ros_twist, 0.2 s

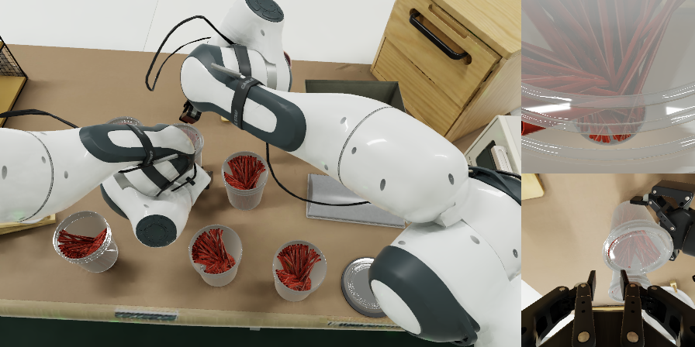R 579 168 177, 9 48 -87, -99 16 -2, 35. L 528 188 9, 77 5 -64, 5 -100 -1, 88. Camera 2 6 857, 53 -1 -85, 3 -100 4

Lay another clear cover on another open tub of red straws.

right_twist: {linear: {x: -0.061, y: -0.088, z: 0.071}, angular: {x: -0.01, y: -0.01, z: 0.28}}
right_gripper: {position: 0.035}
left_twist: {linear: {x: -0.012, y: 0.001, z: 0.012}, angular: {x: 0.00, y: 0.00, z: 0.00}}
left_gripper: {position: 0.088}
